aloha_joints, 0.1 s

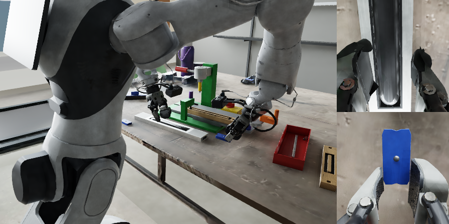R joints 44 -40 -78 -97 -60 -41 -24, 333 -279 44, -14 49 -86, 95 30 1, 26. L joints -8 -54 29 -118 15 2 -38, 287 27 39, 4 -41 -91, -99 -12 1, 37. Camera -370 -711 445, 64 68 -36, 73 -68 0
[-0.137, -0.941, 0.512, -2.061, 0.256, 0.034, -0.662, 0.31, 0.762, -0.703, -1.369, -1.701, -1.042, -0.717, -0.423, 0.22]

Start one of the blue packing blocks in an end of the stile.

[-0.221, -0.811, 0.509, -2.192, 0.259, -0.001, -0.695, 0.38, 0.676, -0.647, -1.327, -1.685, -0.958, -0.669, -0.514, 0.00]
